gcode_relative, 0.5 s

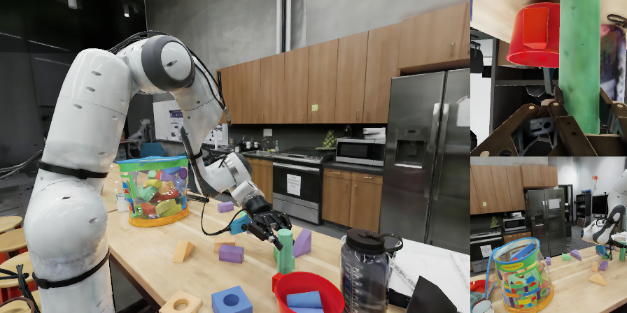R 371 -284 127, -50 -78 -38, 85 -53 -1, 37. Camera -178 -470 452, 85 51 -15, 51 -86 -3

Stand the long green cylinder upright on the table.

G91 G1 X0.4 Y-0.2 Z0.0 A0.0 B0.0 C0.0 S76.5
